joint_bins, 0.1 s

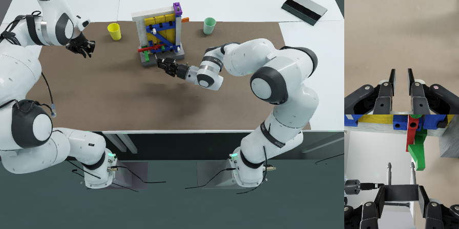R joints 16 12 18 -137 143 118 -79, 465 67 146, 40 91 0, 6 -3 -100, 49. L joints -14 -25 10 -134 5 116 -7, 451 424 235, 9 1 -100, 8 -100 0, 22. Camera -226 3 1034, 40 0 -92, -1 -100 0

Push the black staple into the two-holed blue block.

128 130 128 131 127 129 129 26 128 128 128 128 128 128 128 64
